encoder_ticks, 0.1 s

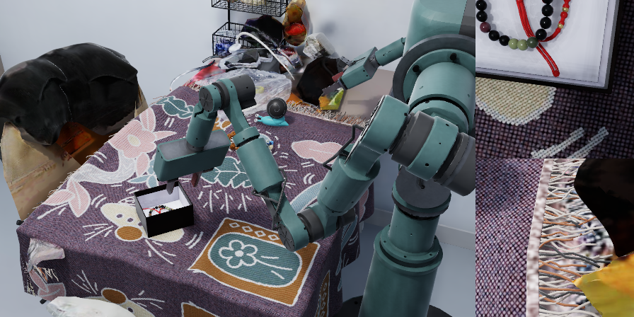R joints 68 -84 71 132 -20 -62 -157, 316 -422 124, 77 -1 -63, -2 -100 -2, 86. L joints -108 -110 123 -105 11 109 5, 494 196 127, 34 -15 -93, -57 -81 -8, 52. Camera -2 1049 876, 32 -76 -57, -92 -39 0
2819,1092,2853,3552,1824,1348,261,86,816,798,3446,854,2175,3287,2109,52

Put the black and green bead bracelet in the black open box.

2814,1093,2856,3551,1825,1353,261,86,852,804,3471,770,2192,3345,2112,76
